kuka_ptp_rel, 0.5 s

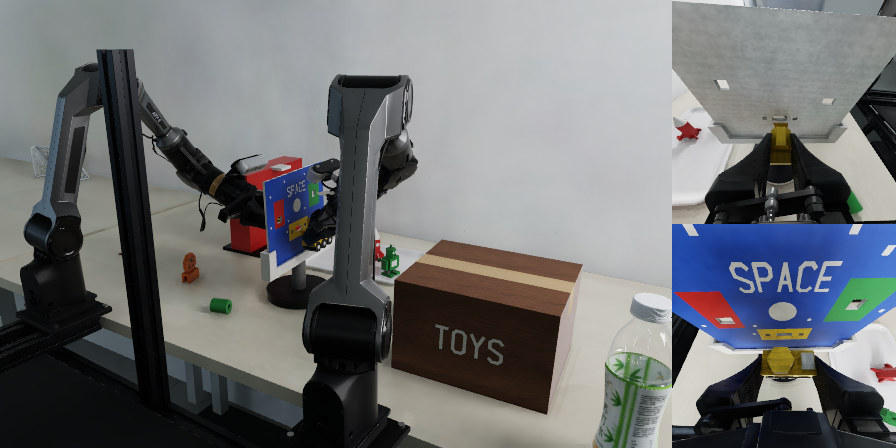R joints 19 110 -70 54 56 -107, 327 -30 139, -2 70 -71, 100 5 2, 62. L joints -6 112 -52 96 -66 -41, 314 62 145, 7 -92 -38, -100 -7 0, 25. Camera -507 -614 491, 79 52 -31, 55 -84 0

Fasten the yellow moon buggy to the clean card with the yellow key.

R: PTP_REL {A1 -0.13, A2 0.32, A3 -0.14, A4 0.50, A5 0.13, A6 -0.52}
R: GRIP(20.4)
L: GRIP(0.0)
